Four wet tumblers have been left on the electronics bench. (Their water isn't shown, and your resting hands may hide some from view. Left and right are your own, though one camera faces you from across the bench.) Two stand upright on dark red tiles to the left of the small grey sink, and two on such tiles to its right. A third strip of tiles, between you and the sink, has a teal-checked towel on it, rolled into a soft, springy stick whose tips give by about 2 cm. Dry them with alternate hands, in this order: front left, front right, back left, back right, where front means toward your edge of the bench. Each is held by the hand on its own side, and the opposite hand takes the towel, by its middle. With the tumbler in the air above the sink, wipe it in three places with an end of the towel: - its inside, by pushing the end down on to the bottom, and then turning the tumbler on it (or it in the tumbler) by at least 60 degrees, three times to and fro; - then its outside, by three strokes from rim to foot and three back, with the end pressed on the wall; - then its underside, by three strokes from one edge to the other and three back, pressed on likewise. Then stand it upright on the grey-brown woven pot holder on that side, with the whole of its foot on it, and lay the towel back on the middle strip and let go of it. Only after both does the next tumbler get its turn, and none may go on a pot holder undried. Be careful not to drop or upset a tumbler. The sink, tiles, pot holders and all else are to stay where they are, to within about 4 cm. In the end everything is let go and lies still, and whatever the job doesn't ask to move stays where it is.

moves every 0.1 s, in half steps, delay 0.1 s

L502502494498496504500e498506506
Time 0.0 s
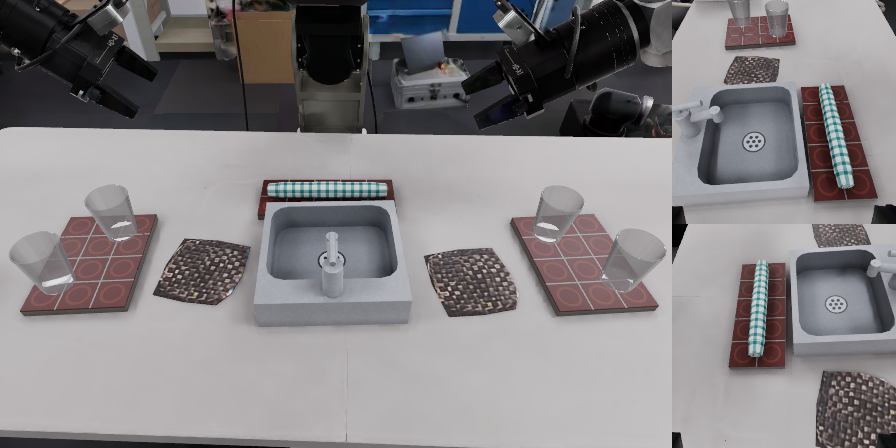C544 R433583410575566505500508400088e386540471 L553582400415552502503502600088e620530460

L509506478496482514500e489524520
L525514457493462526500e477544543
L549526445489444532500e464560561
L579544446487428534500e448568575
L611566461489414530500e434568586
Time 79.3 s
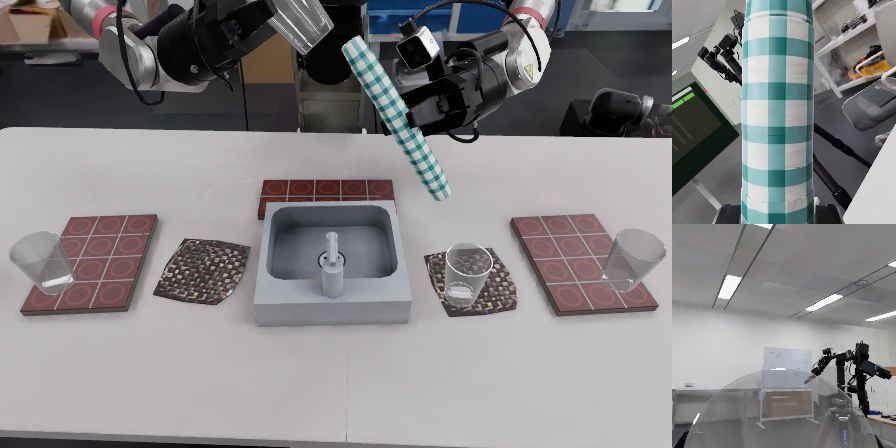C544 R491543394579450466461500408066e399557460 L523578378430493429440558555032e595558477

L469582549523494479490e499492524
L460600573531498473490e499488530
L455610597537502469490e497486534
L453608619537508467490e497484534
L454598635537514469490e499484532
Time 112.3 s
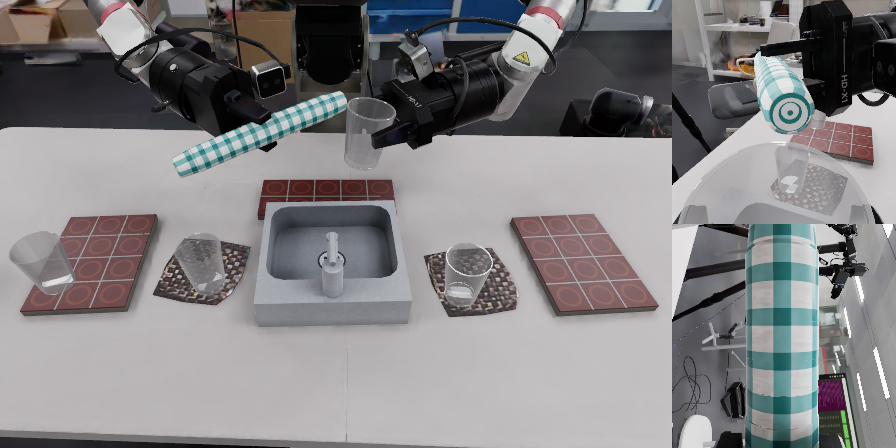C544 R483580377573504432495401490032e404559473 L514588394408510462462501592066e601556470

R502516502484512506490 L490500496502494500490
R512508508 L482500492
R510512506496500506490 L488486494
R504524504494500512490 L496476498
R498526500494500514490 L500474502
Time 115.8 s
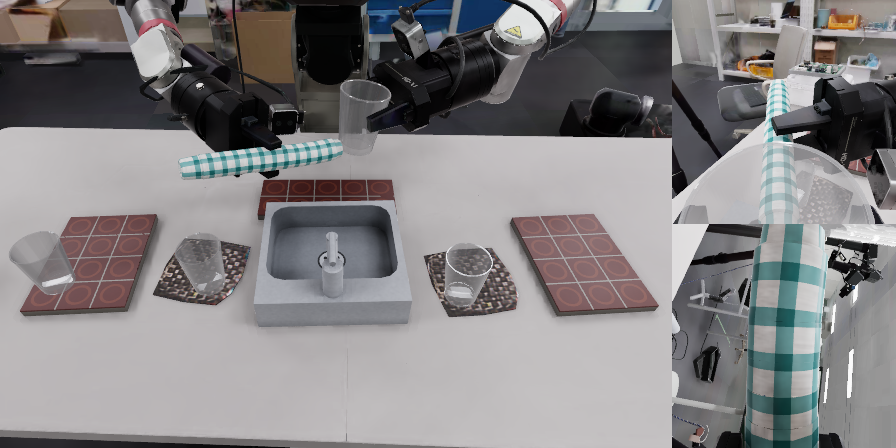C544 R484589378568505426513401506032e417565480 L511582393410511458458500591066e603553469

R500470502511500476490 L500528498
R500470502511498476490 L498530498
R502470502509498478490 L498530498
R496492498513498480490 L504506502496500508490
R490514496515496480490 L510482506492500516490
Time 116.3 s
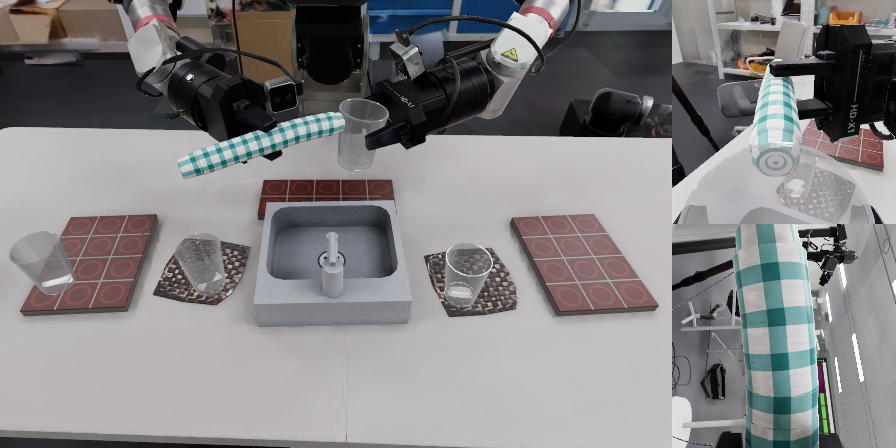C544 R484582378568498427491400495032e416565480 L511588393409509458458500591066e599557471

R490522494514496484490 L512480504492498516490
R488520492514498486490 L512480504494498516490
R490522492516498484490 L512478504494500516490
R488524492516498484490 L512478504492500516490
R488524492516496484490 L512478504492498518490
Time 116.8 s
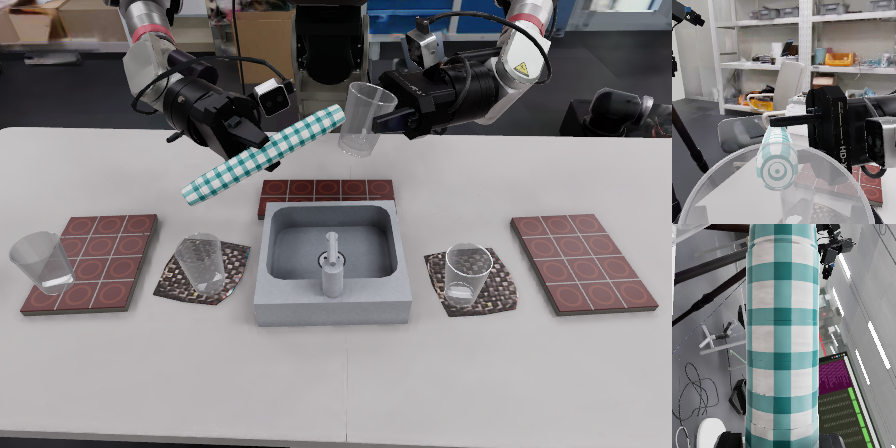C544 R482588377570497429476405480032e416566477 L513581394409492459458500591066e593560475

R490524492516496482490 L510476504492498518490
R490522492514498484490 L508480504494500516490
R494522494518496482490 L508478502492500518490
R496524496519496477490 L506474500491500520490
R498516498514496486490 L504482498492500514490
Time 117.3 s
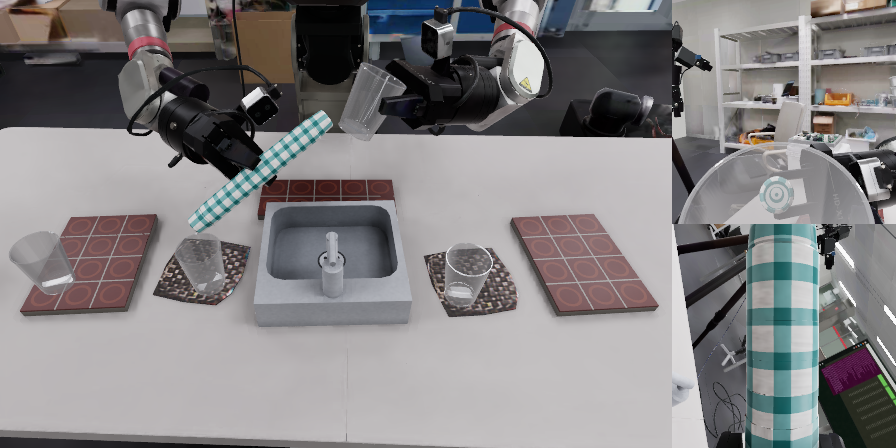C544 R480595376572496431461415465032e415566473 L515574396412474460458500591066e588563477

R502482502516496484490 L500452496492500516490
R504452504519494477490 L498414496491500522490
R514450510521494475490 L488408494487500526490
R520460513523494475490 L480426491487500526490
R514478510514498486490 L486458492492500514490
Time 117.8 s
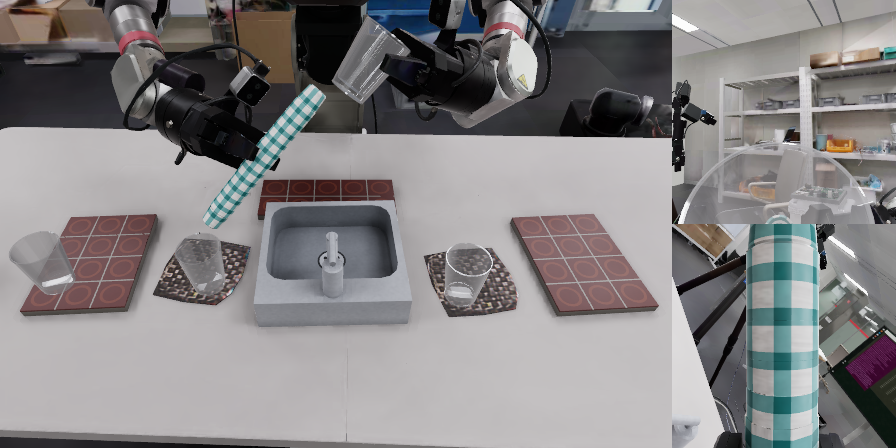C544 R482588377574494433448431449032e411564472 L514558394420454462458500591066e584565477

R502492504 L494486498
hold
hold
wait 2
R504498502 L494506498
R508496504 L488508494
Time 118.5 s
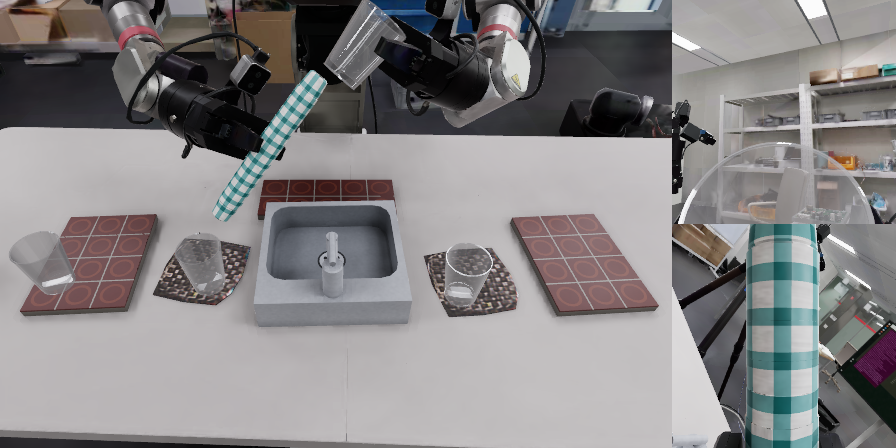C544 R483586378574494433446435447032e410564473 L513555393421450463458500591066e581566475

R510492506 L486510492
R510492506 L486512492
R510500506496498506490 L486500492
R512508506494498514490 L484488492
R514512506491500522490 L480480493
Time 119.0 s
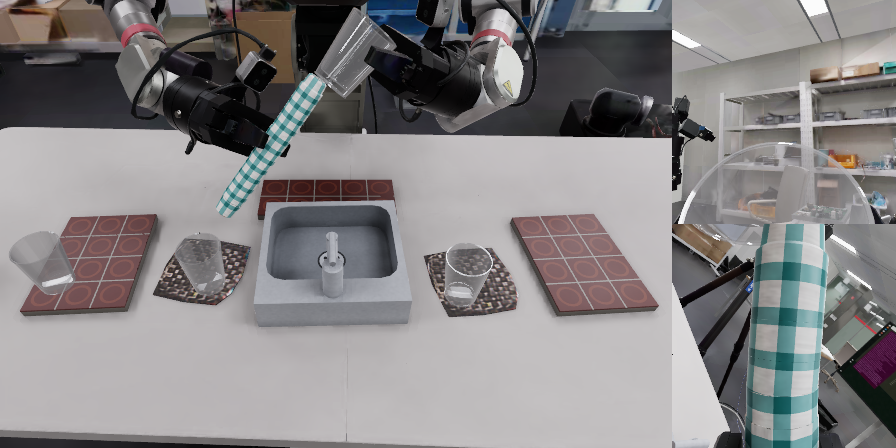C544 R485586379574495433448433447032e410564473 L509556392421450463457500591066e579568474

R516510508485498528490 L478478491
R512506506490498518490 L486486494e510500486
R500494500504500492490 L502502502e514496494
R492486496511500474490 L514516510
R490490494509500478490 L514516506
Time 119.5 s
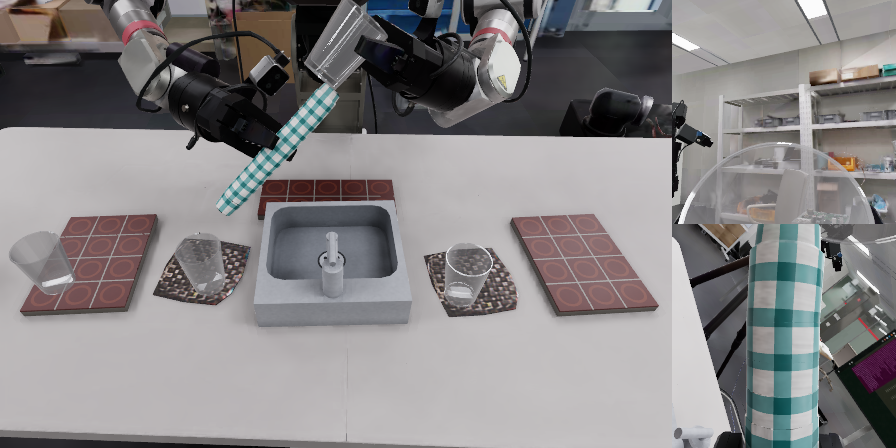C544 R487587379575499433454427450032e410563473 L507554391422450464458501591066e580568472

R490490494509500478490 L514518504
R490484494511500472490 L516522506
R492486494509500478490 L514520506
R502498498496500504490 L500500498
R508508502487500524490 L488486492
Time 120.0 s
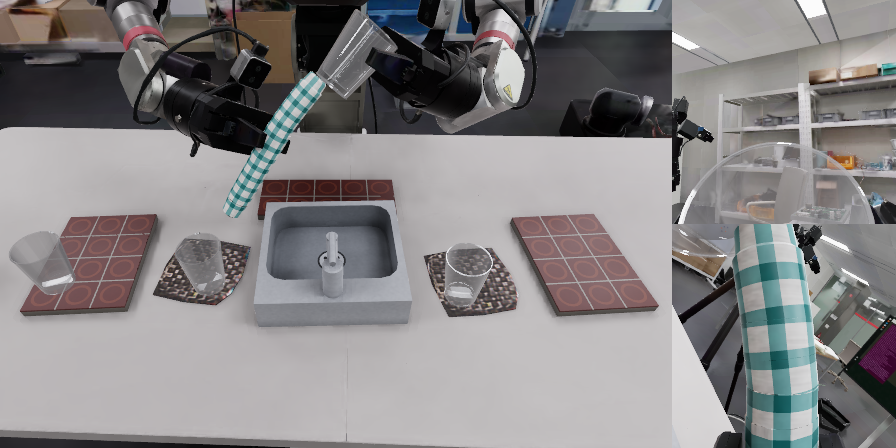C544 R484585379573491433442441444032e411564473 L510557392421450464458500591066e581567473

R508506502489500522490 L488484494
R512508506489498522490 L484484494
R514510508487498528490 L480482493
R512508506491498520490 L484484494
R502494502502498494490 L502500502
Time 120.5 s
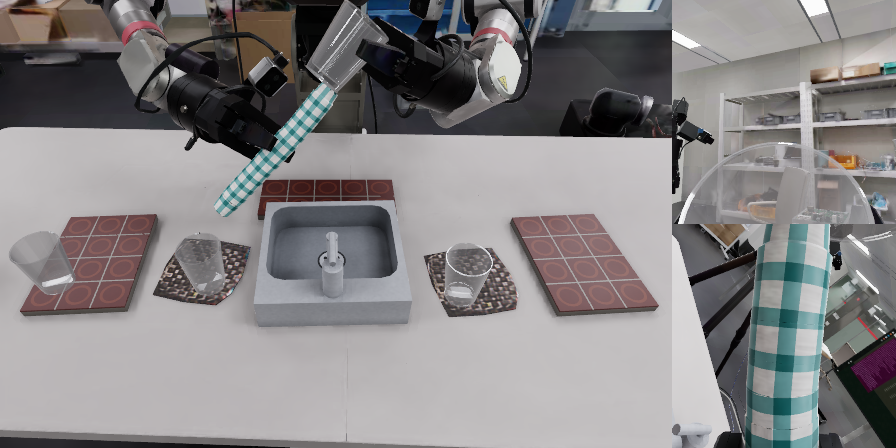C544 R487588379574501433457424451032e410563473 L507554391421450463457500591066e581568472

R492486496511500476490 L514514508
R490488494509500478490 L514516506
R490488494509500478490 L514518504
R490486492511500472490 L516522506e512496500
R492488492507500478490 L512520504
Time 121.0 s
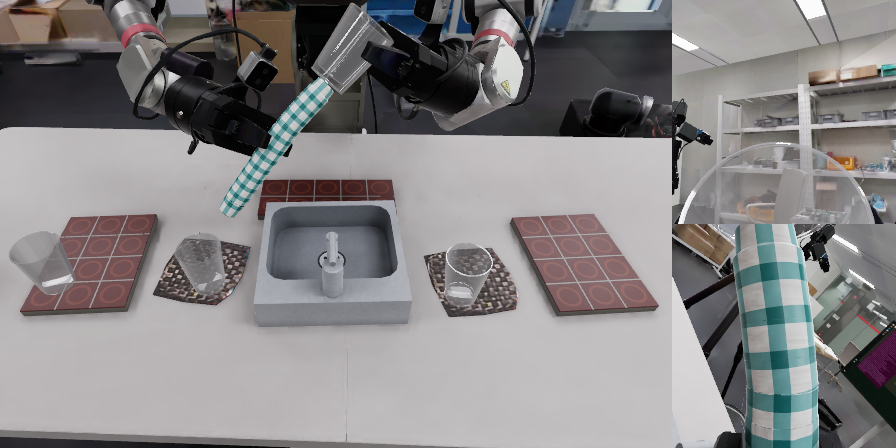C544 R485585379574493433445437445032e410564473 L510556392422450464458501591066e581567472

R502500498496500504490 L496500500
R510506502487500524490 L486484494
R510504504489500522490 L488484494
R512508506491500522490 L486484494
R512512508487500528490 L482482492
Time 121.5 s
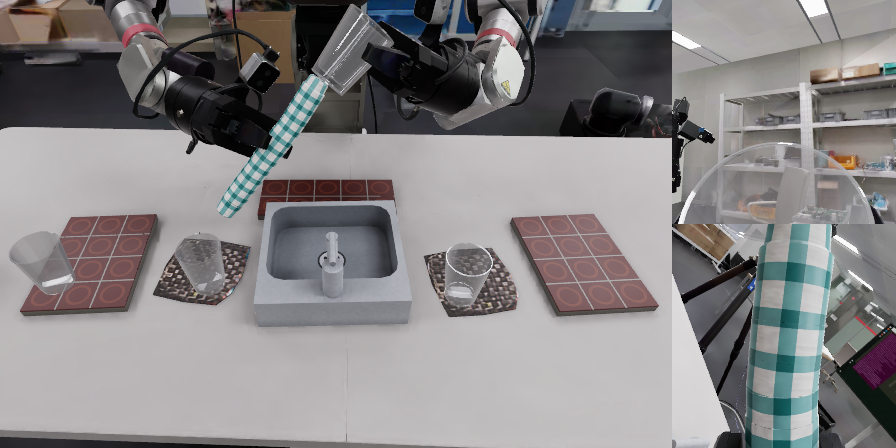C544 R486586379574497433450430449032e410564473 L509555391421450463457500590066e582567472

R510508508491498520490 L484484494
R500496502502498494490 L500500502
R492488496511498474490 L514514508
R492490494509500478490 L514516506
R492486492509500478490 L514518504
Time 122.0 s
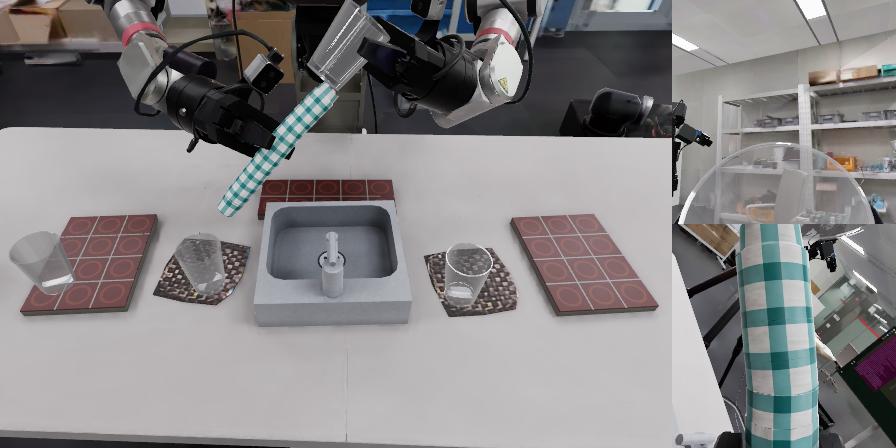C544 R486587379575497434451430448032e410564473 L508554392421450464458500591066e582567472

R490482492511500472490 L516522506
R490486492507500480490 L514520504
R492478494504500492490 L512484504
R490466492 L512450506
R486458492 L514430508
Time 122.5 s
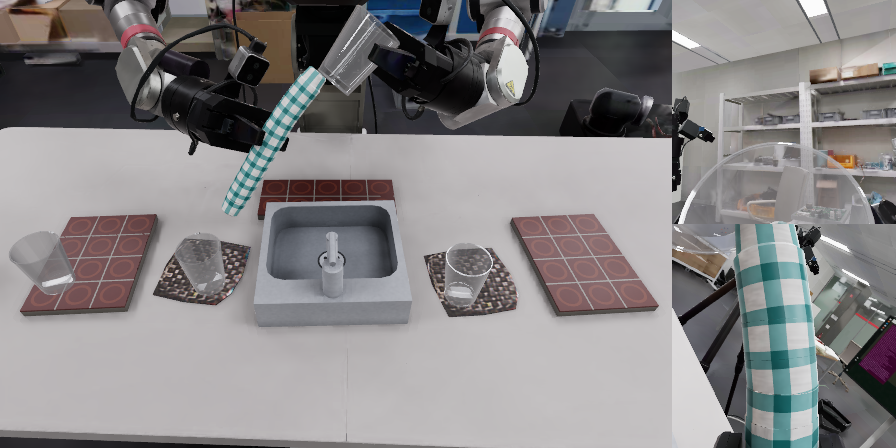C544 R484582378574491433441443443032e410564473 L511554393421450463458500591066e584566473

R484460492 L514428508
R490476494 L510456506
R496492498 L504486502
hold
hold
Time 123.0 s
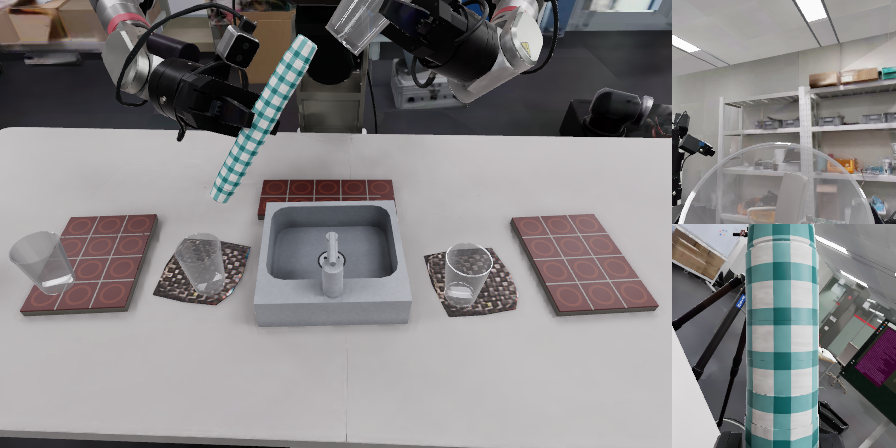C544 R482576377574490433441443443032e406561473 L513544394421450464458500591066e588563476

hold
R500506502500502502490e502500504
R506528512506504506490e502498512
R517556530516506514490e501496520
R525582551525506521490e499492530
R530598575529504527490e499488534
R537608599533500531490e499486538
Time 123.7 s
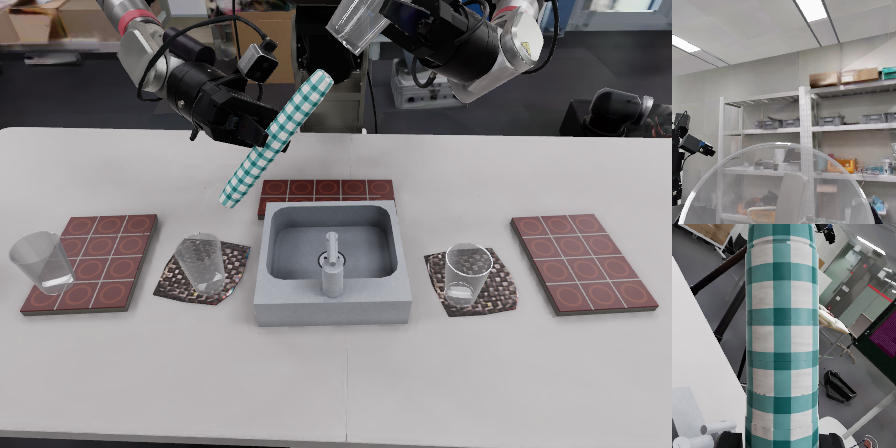C544 R485589384570508429446442439032e406560477 L514544394421450463458500591066e588563476

R539610621537492531490e499484538
R538600635539486531490e497482536
R536584641535482531490e499482534
R534562635533480523490e501484532
R525542611524482517490e501486524
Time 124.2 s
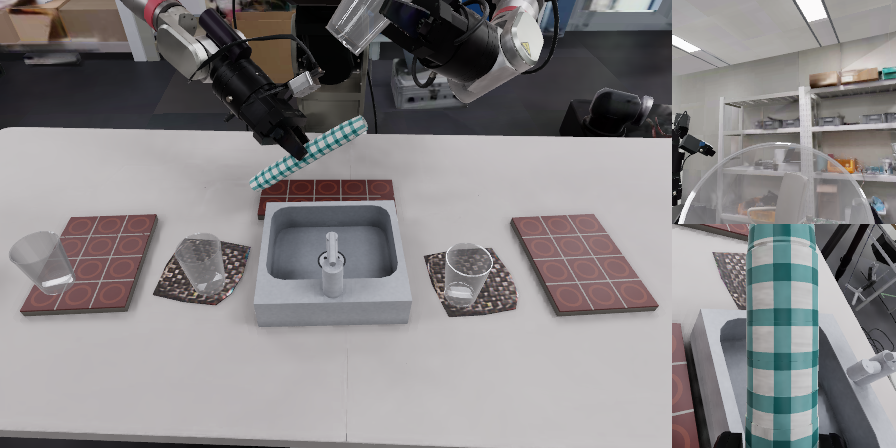C544 R494615416568549445469452418032e406556486 L514544394421450464458500591066e588563476

R514522568514490510490e500492514
R507508528506496502490e500496506
R502500506
hold
hold
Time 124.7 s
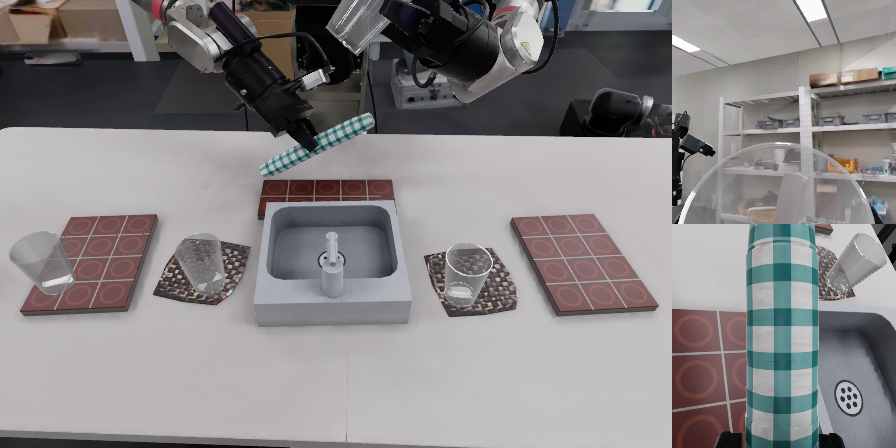C544 R496619428568558455477459412032e406554489 L514544394421450464458500591066e589562476

hold
L518540482510492492490e506494506
L574642442533470465490e525476523
L662752424556444436490e543456543
L623676457539462457490e531468529
L660676490541462453490e531462529
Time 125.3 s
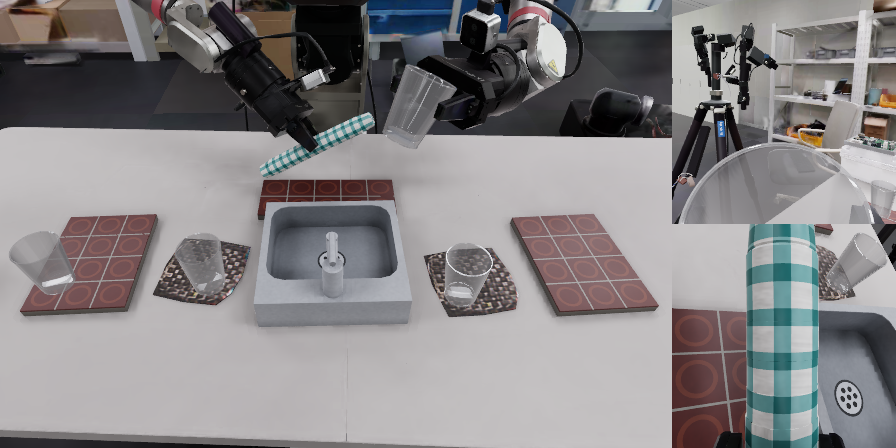C544 R496619428568558455477459412032e406554489 L535578382426488434434493575066e594557481

L718702508548452441490e537452533
L662642516535466457490e525466523
L585562520517484480490e510482512
L540528511508494490490e504492506
L522518507504498494490
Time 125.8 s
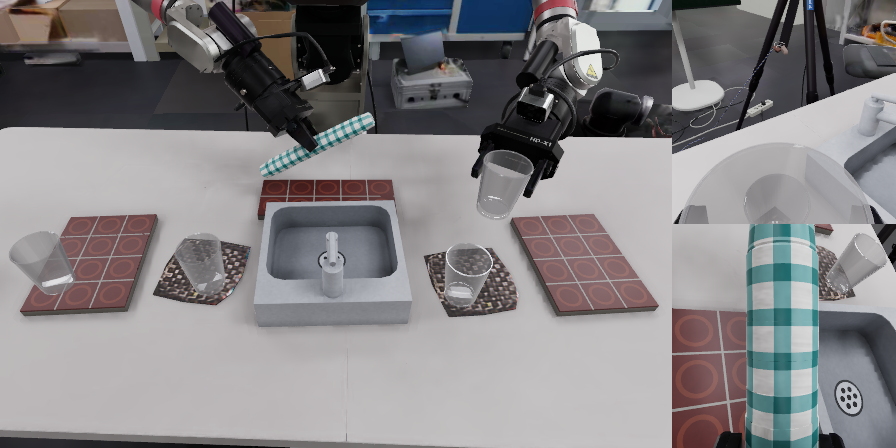C544 R496619428568558455477459412032e406554489 L567606384445525420418500557066e599550485

hold
hold
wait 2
R504510502508498510490 L498510498
R510520502519496520490 L496520496
R518520498519494520490 L494526494
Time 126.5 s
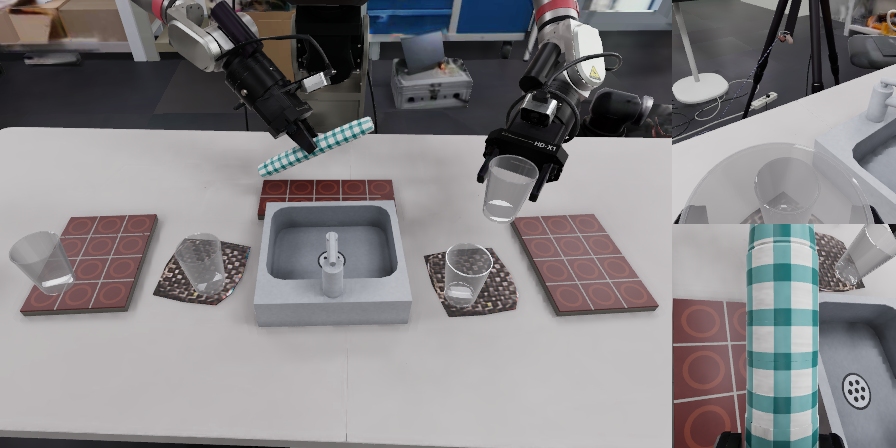C544 R496621429565564459480462410032e406555488 L568608384446526420417501556066e599551485

R516518498518494518490 L494528494
R514520500519494520490 L496528494
R514520498519494520490 L496526496
R512520498518496518490 L496526496
R510522498518496518490 L494528496
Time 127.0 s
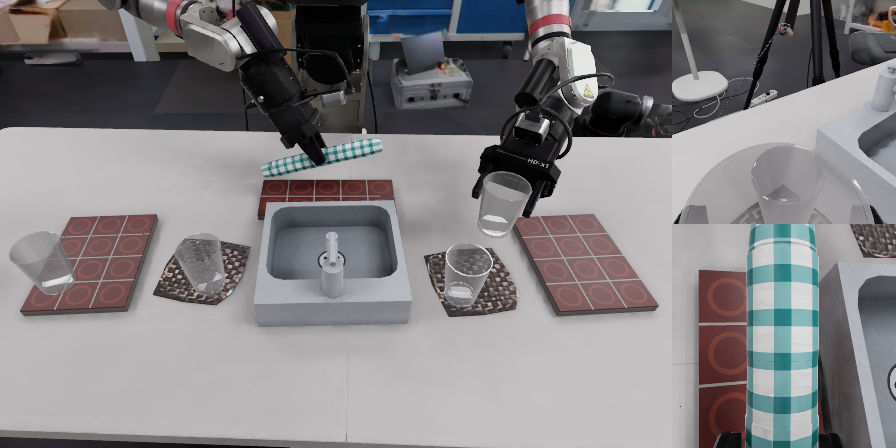C544 R499628429552582476491477403032e413564478 L567616383446526420417501556066e596556481

R510524500519494520490 L496528496
R510522498516494518490 L496526498
R508522498516496518490 L496528498
R506522500516496518490 L496528498
R508522500516494518490 L496528498
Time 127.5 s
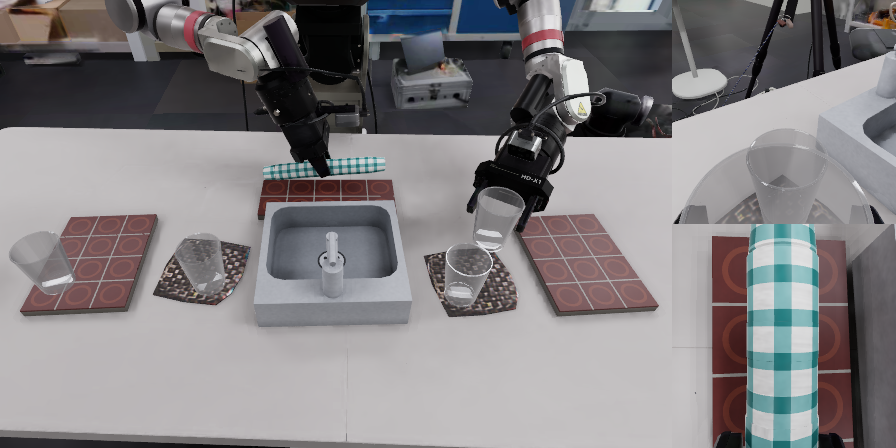C544 R500633429539592491497491400032e421570469 L567622382446526420417501556066e593559478

R506524500516496518490 L498526498
R506522498508498510490 L498528498
R504522498 L498528498
R502524500 L496526498
R504522498 L498526498
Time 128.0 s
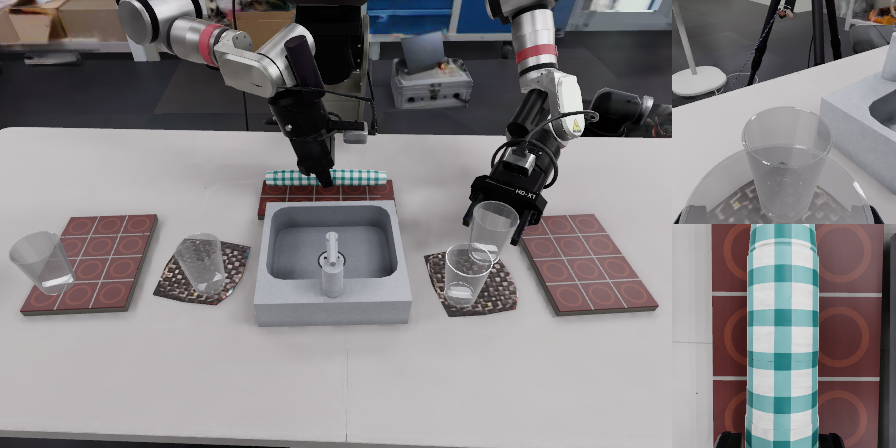C544 R501639430531595500499500400032e427572463 L566629382446526420417501556066e589563473

R504522498 L498528500
R504522498 L498528500
R502518500 L500520498
R502514500 L500514498
R504508500500498500531 L500508500500498502523
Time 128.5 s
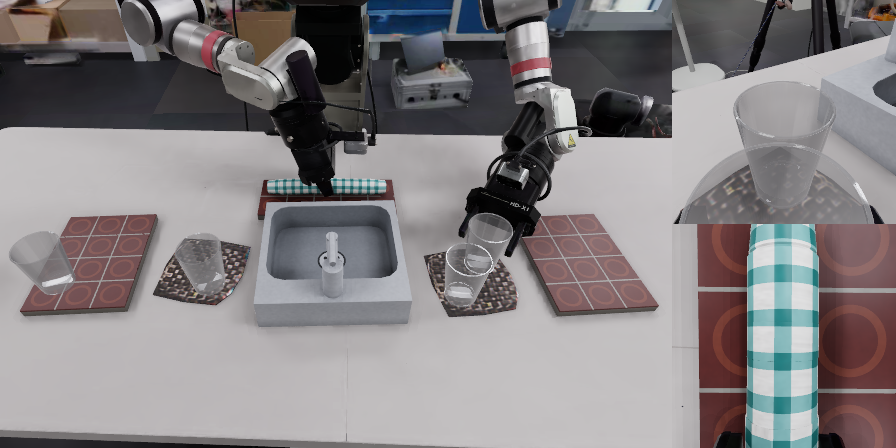C544 R501644430531595500499500400032e428573463 L566635382445526420418500557066e587566468

R502504498500498500531e498500488 L500502500500498502523
R500502500500500500526 L500500500500500500519
R500500498500500500507
hold
hold
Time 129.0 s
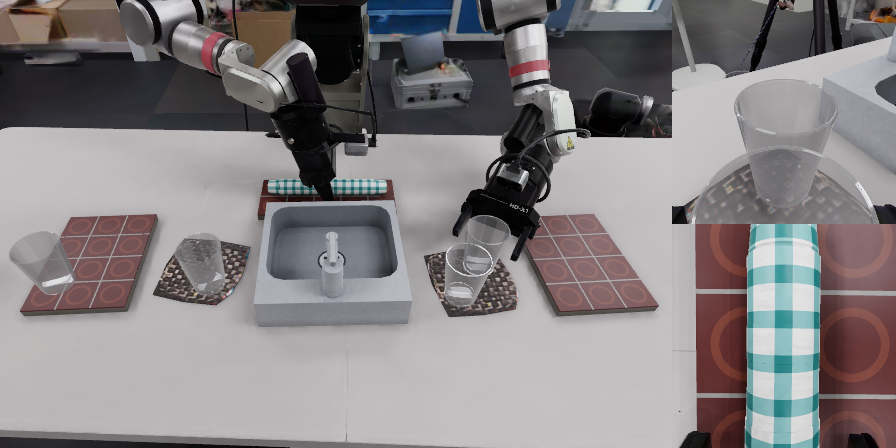C544 R502645429531595500500500400061e428573462 L566636381446525420417500556087e586566468

hold
R500484500 L504486504
R500468500 L506470510
R502446500 L510448518
R500434500 L513434524
R486440490494508496500 L492442518502510498500
R472454485490516492500 L472456513502520496500
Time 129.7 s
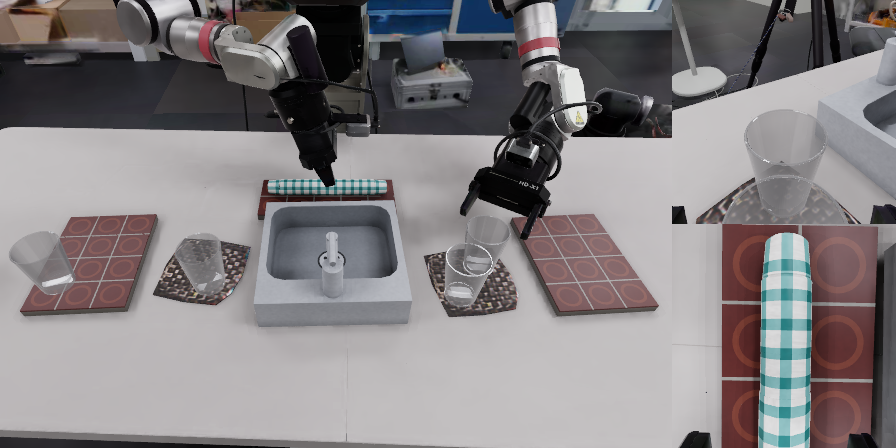C544 R501634429532595499499499400061e426572463 L567624384445526421418500557087e592560476

R458466483488526488526 L456462509502530492500
R455468481486532484526 L450468511506536490500
R451470481484532484515 L448470511506538490475
R453468481484532484500 L448468509504538492475
R453468481484532484500 L448468509504538492485
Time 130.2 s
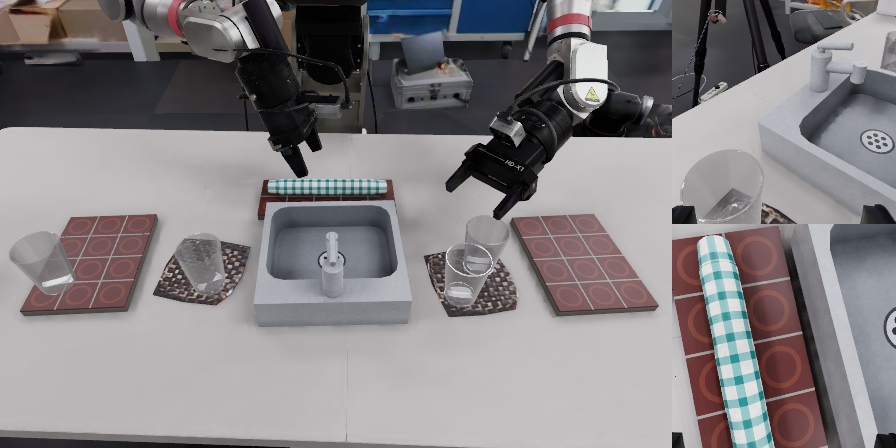C544 R491624424540589478474488404087e415565476 L556615387427534440437503578071e604551473

R453470481484532484500 L450468507504540490500
R451470481484532484500 L450468507506540490500
R451468481484532484500 L450468509506538492500
R451468481484532486500 L448468509504538492500
R449470481486532486500 L448468509504540490500
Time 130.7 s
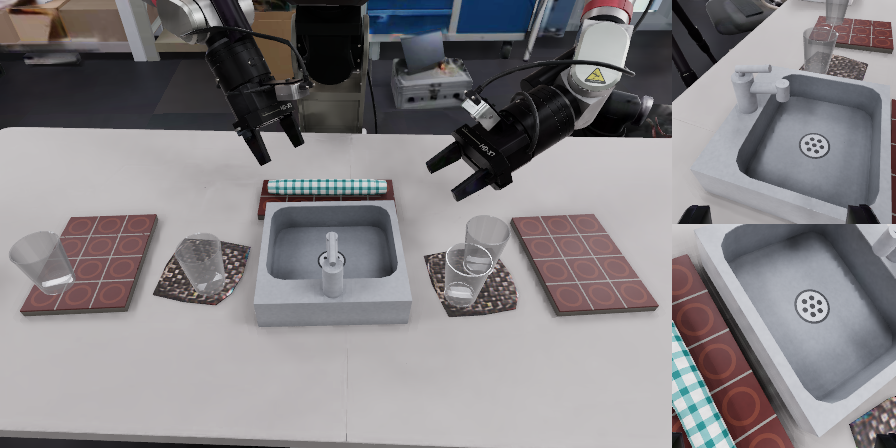C544 R480616418543577452446480418087e409555492 L544607389415542470468502595063e614542458

R456474485488528486500 L456470507502534492500
R464476487488524488500 L462474507502530494500
R480488493494514494500 L480488505502516496500
R492496498 L494494498
L500502502
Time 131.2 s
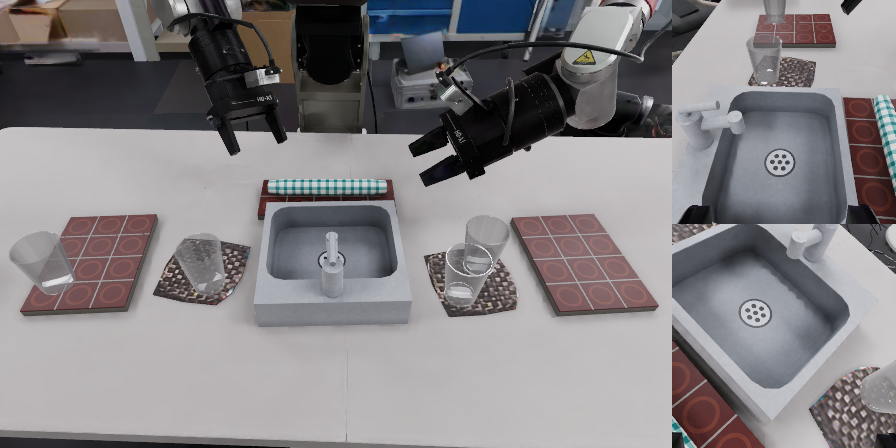C544 R472610415539568438430478432087e411548503 L535602390413548491491502600063e615538445

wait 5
R490504488496504500500e502504500
R461512455490516500500e510514494
R422524414484530498500e518528486
R383524381476540497500e525540475
R348520370470548495500e531546471
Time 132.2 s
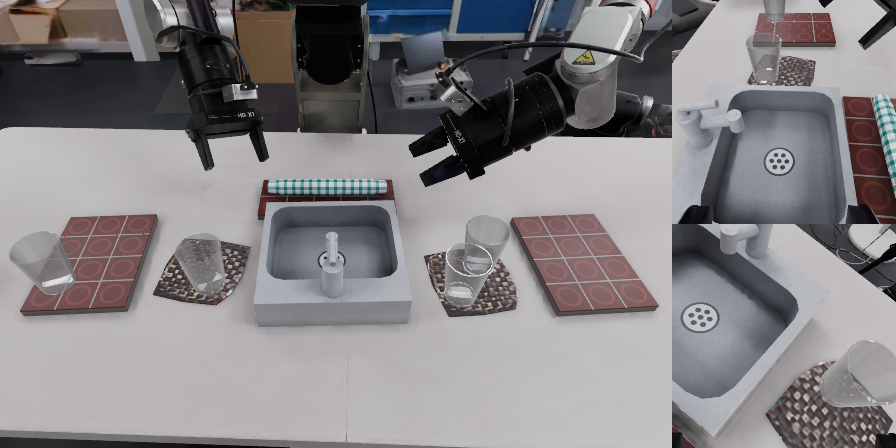C544 R457614399526560424417474451087e415552501 L535602391413548491491502600063e615537445

R323512377468554489500e535548465
R309506399468556483500e539548461
R310504429469554479500e541544461
R325508461471552475500e541540459
R348512488475546473500e539534463
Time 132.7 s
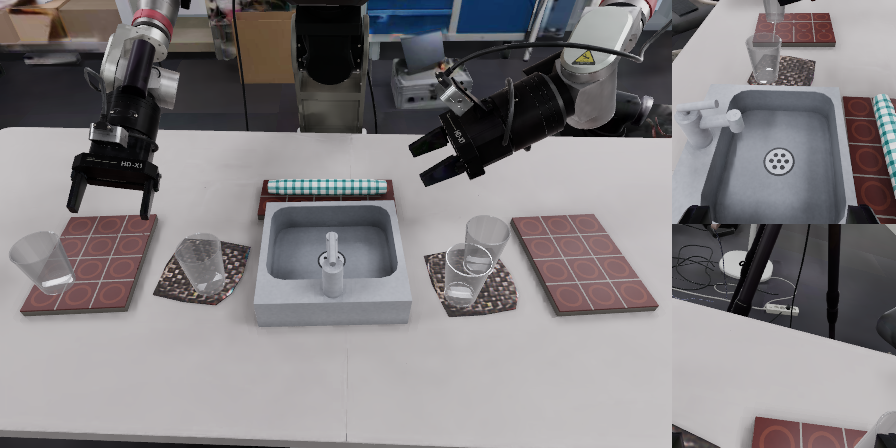C544 R415616378495536407402481498087e424562493 L535602391413548491491502600063e615537445

R384518507479536475500e537528467
R416518514485526480500e531522473
R454514511492516488500e518512484
R484504502496506496500e506504492
hold
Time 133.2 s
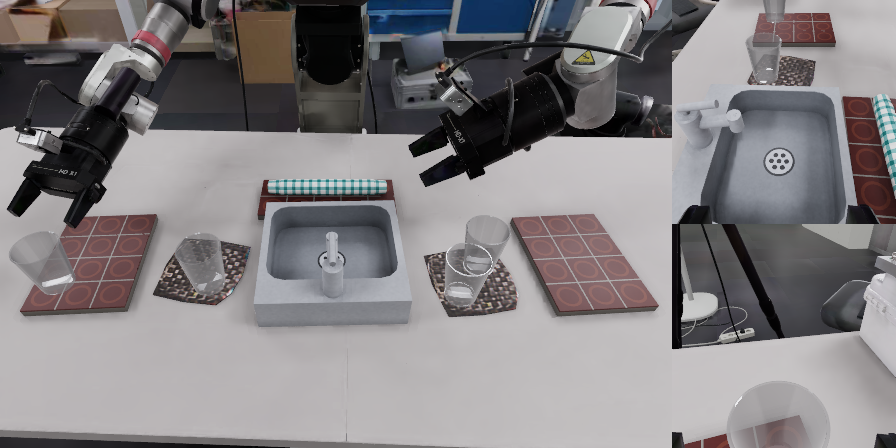C544 R392620380476526406403499524087e431568487 L535602391413548491491502600063e615537445

R502498496
R502498496
R502498496
hold
hold
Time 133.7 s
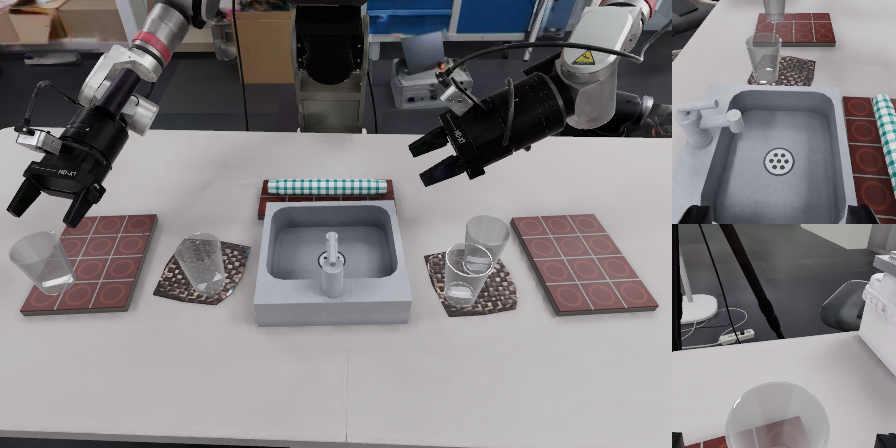C544 R392619379476526406403500525087e431568486 L535602391413548491491502600063e615537445

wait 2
R500508496e498502492
R498526484e493508474
R495544470500498498500e489514450
R495552460e486518434
R491550460e486514430
R491538466e490510440
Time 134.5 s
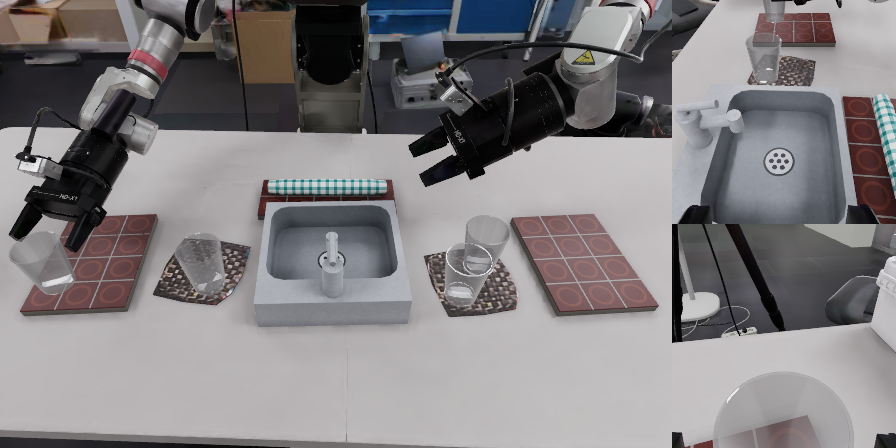C544 R391630372478526406403501523087e429571476 L535602391413548491491502600063e615537445

R493522478500502502500e493506460
R494508492e498502484
hold
hold
hold
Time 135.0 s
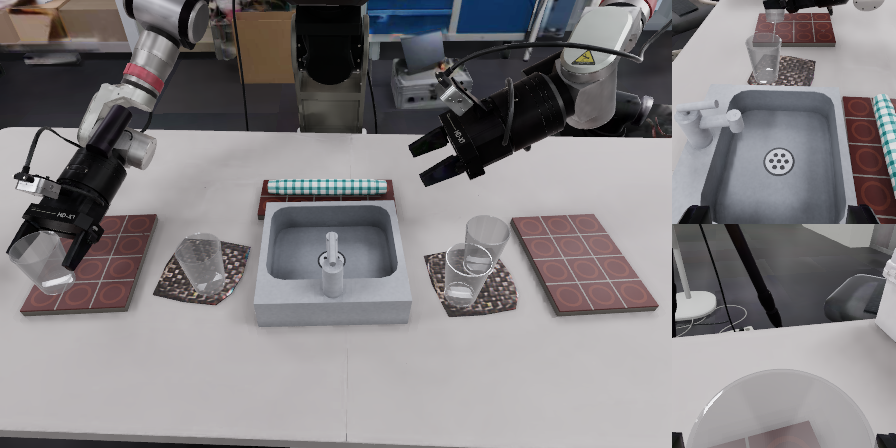C544 R390633370477526406403500524087e428572469 L535602391413548491491502600063e615538445

hold
L492504504e498502498
L474514515500500504500e494510496
L453526527498500508500e488520494
L435540544498500510500e482528490
L424552560500502508500e476532489
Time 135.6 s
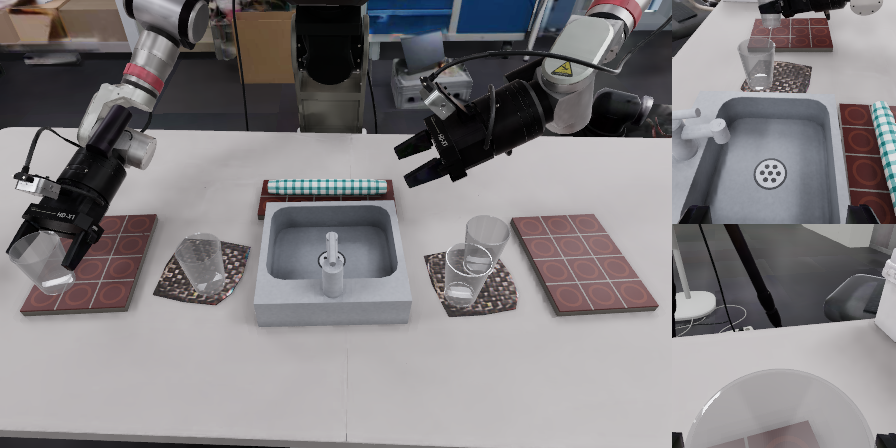C544 R390633370476526406403500524087e428572469 L528606395411545490490502600063e613540444

L420560574e472536487
L424566586502504498500e472534487
L433566598504508494500e472532487
L447560599504510492500e474528487
L462552591504512490500e478522489
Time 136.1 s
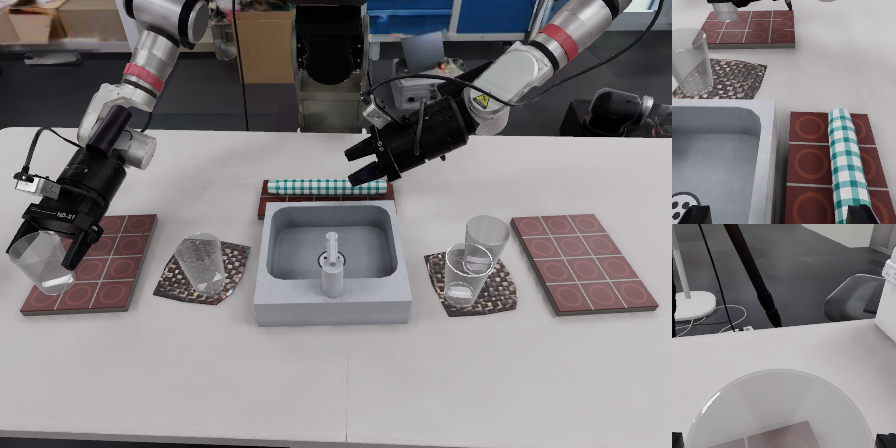C544 R390633370476526406403500524087e428572469 L509622416411545494494501600063e607549442

L476540575502510490500e482516490
L487524544500506494500e490510492
L496510518e496504496
hold
L502502496
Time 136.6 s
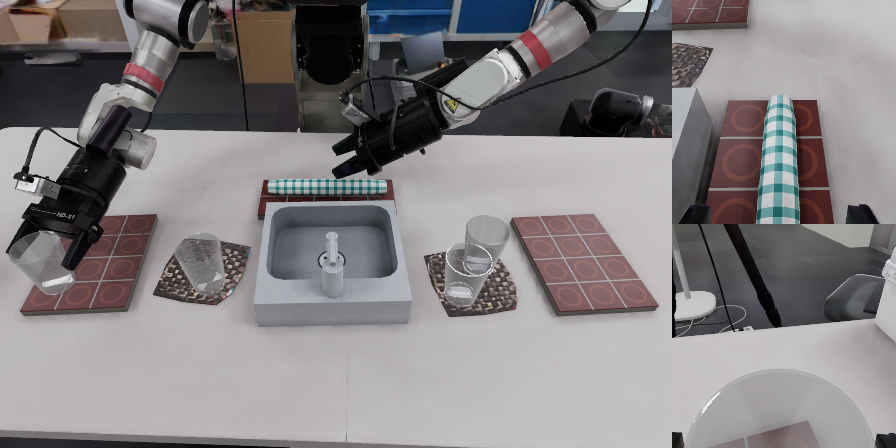C544 R390633370476526406403500524087e428572469 L505629430413549500500500600063e604552440

hold
hold
hold
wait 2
R500500500500500500460 L496506500500502484500
R500500500500500500460 L490514500499502470500
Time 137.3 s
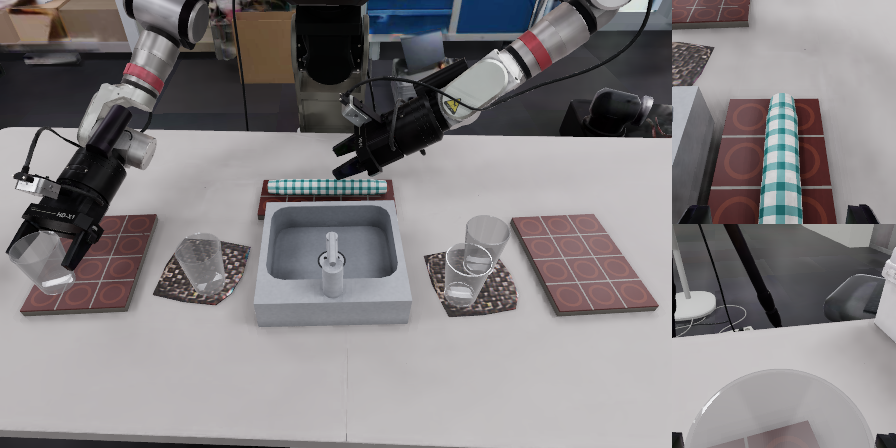C544 R390633370476526406403500524074e428572469 L505631429416554500499499600063e601551435

R500500500500500500460 L484508500499504466500
R500500500500500500460 L486510502499502466500
R500500500500500500460 L486510502499504466500
R500500500500500500460 L490514504501502466500
L490514500499504466500
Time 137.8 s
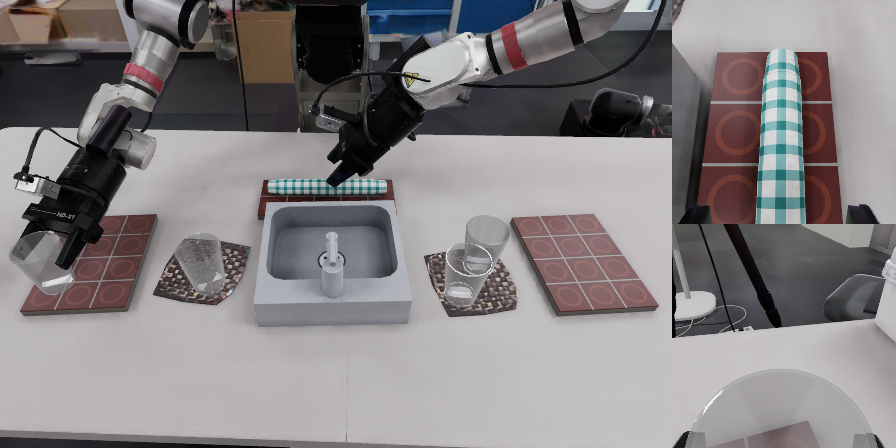C544 R390633370476526406403500524066e428572469 L502634429435576500499500600063e591546415

L490516502499504466500
L490514502499502466500e439512478
L492516502499502466500e448520493
L490518504501500472500
L492520498499500480500
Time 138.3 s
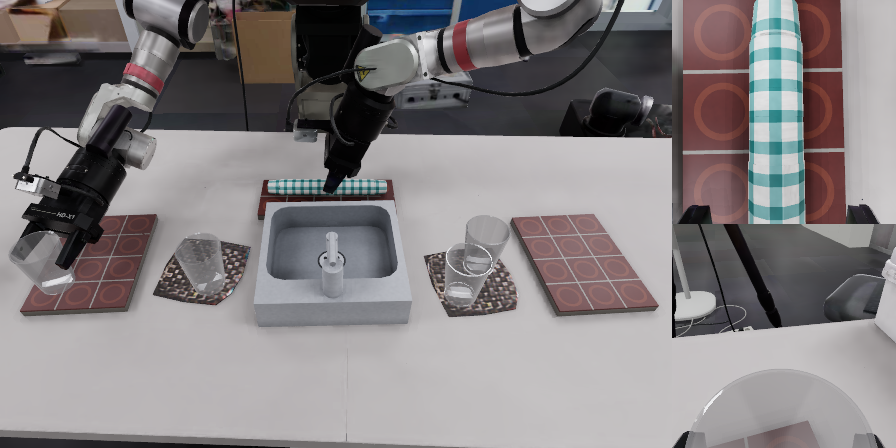C544 R390633370476526406403500524066e428572469 L501639429463593501501500600063e575547406

Re488496502 L494522496500500490500e491526520
Re488496502 L498526500e511534534
L500522504
L500518502
L496508500500500500460
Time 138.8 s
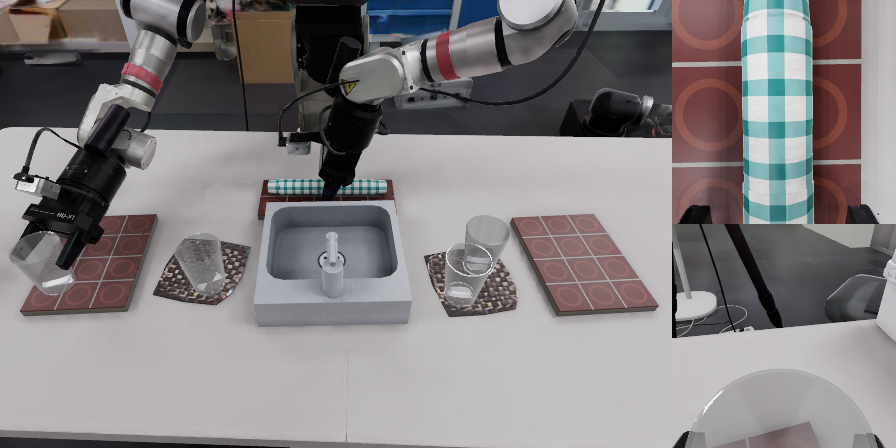C544 R390633369477526406403500524066e427572469 L500645429469595501501500600063e571552409

L498502502500500500460e508510514
L498500502500500500460e510510512
L502500502500498500470
L502500500500500500470
L502500500500500500470
